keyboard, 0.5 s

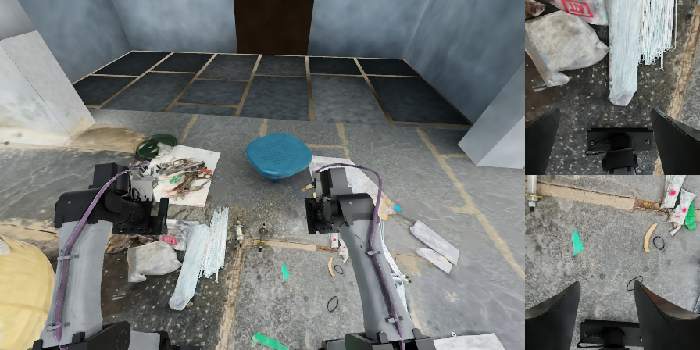R 173 588 346, -3 87 49, 100 0 6, 52. L -332 556 324, 2 89 46, 100 -1 -3, 87. Camera 876, 0 71 70, 100 0 0

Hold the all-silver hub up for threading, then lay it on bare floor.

R> a58 f34 w25 k2 q1 j2
